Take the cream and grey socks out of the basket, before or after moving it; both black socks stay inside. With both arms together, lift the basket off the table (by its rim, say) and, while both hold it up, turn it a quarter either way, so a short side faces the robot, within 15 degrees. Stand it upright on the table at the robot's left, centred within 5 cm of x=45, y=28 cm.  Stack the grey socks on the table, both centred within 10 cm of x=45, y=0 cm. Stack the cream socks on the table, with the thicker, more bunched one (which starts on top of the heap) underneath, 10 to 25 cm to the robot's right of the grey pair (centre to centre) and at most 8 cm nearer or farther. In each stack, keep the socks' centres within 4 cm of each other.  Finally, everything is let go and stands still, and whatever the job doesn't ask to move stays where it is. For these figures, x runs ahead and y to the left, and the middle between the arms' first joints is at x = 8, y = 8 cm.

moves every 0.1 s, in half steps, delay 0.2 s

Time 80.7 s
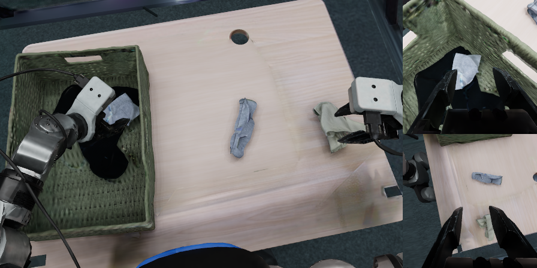C570 R555637304443582503506501600040e578591256 L454671325539573556579505438056e431623255

L503556513
L504564511
L507550508500500502460
L500526500500500502460
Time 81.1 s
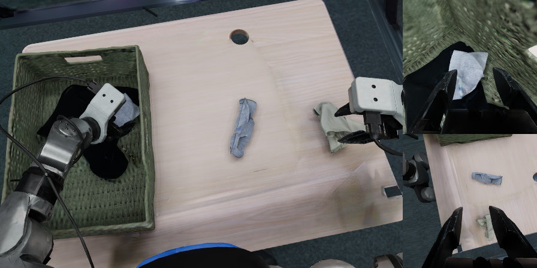C570 R555637304443582503506501600040e578591256 L456682328537573557579508439056e436628258

L496516489495500503460
L496518489495500503465
L496518489493500503465
L496518489493500503465
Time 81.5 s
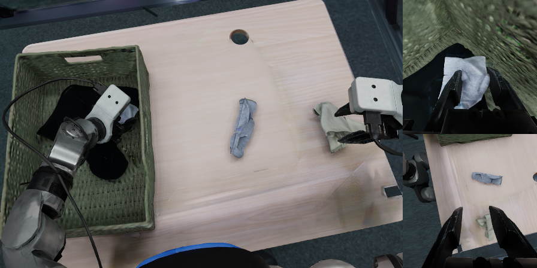C570 R555637304443582503506501600040e578591256 L456682329538571559579509439036e438630259

L498498489493500503490
L498478489493500505490
L499442485493500503490
L508406490
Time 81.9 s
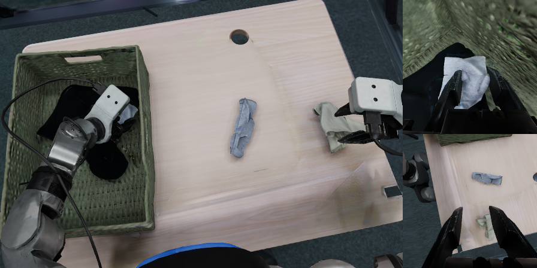C570 R555637304443582503506501600040e578591256 L454681328535575557579509439036e436627258

L514378484497502493490
L521370476494504491466
L517370467492504490467
L519370461490504490467
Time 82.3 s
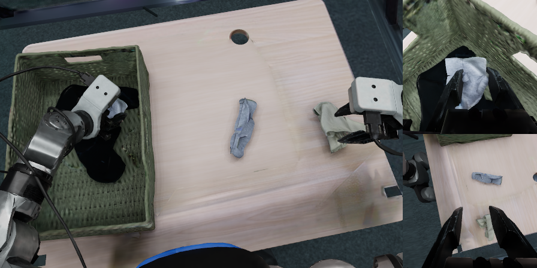C570 R555637304443582503506501600040e578591256 L453662325535576555580507440035e431617256

L517372459490504488490
L513372458490504490490
L512418472493502492490
L509464486495502495490
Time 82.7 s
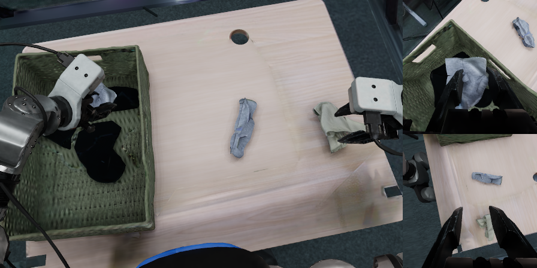C570 R555637304443582503506501600040e578591256 L454640319539577551579501439035e428608254

L509494496
L508492500
L508492502
L507492504
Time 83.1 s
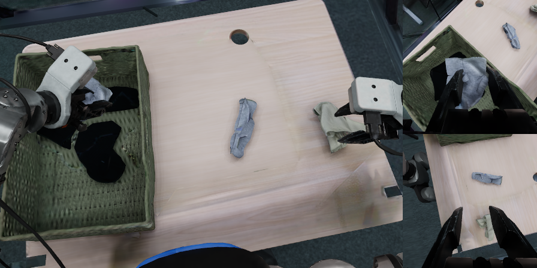C570 R555637304443582503506501600040e578591256 L454638317540577549579498439035e428604254

L505492503
L505492503
L504494501
L502496500
